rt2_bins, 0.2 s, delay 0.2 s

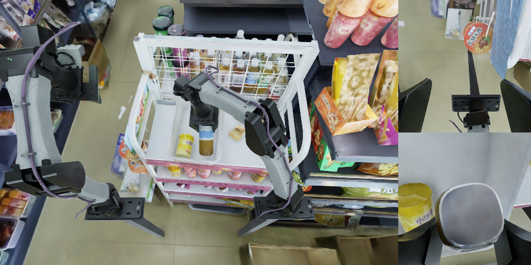R 290 -30 107, 14 -17 -98, -12 -98 15, 56. L 274 352 331, 48 0 -88, -2 -100 -1, 87. Camera -158 -13 898, 48 1 -88, 0 -100 -2

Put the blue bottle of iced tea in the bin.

0 128 124 116 126 129 129 210 128 128 128 128 128 128 0
